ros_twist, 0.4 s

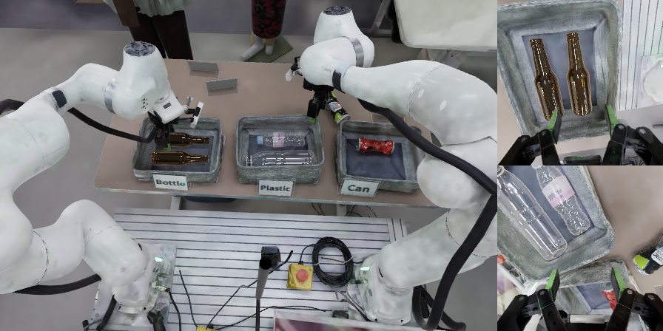R 455 -165 158, -22 -3 -97, 87 -45 -19, 76. L 347 306 153, -11 0 -99, -99 1 11, 66. Camera -178 29 1046, 44 2 -90, 4 -100 0

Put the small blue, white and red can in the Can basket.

right_twist: {linear: {x: 0.159, y: -0.181, z: -0.046}, angular: {x: -0.23, y: -0.16, z: -0.79}}
right_gripper: {position: 0.076}
left_twist: {linear: {x: 0.000, y: 0.000, z: 0.000}, angular: {x: 0.00, y: 0.00, z: 0.00}}
left_gripper: {position: 0.066}
